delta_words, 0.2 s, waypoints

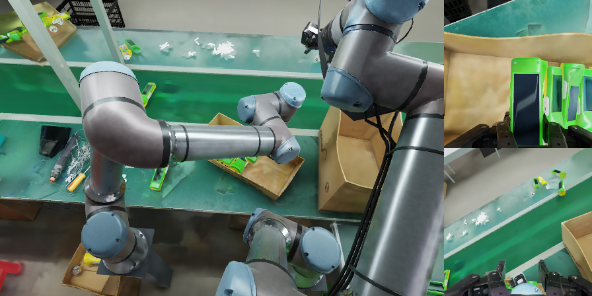R 251 384 558, 4 76 65, 84 33 -43, 49. L 160 798 567, -17 98 10, -84 -20 51, 40. Camera 936, 1 82 57, 100 -1 0

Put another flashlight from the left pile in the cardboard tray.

R right 0 close 1 L right 12 down 1 near 35 tipaway 1 cw 3 tipleft 1 close 40
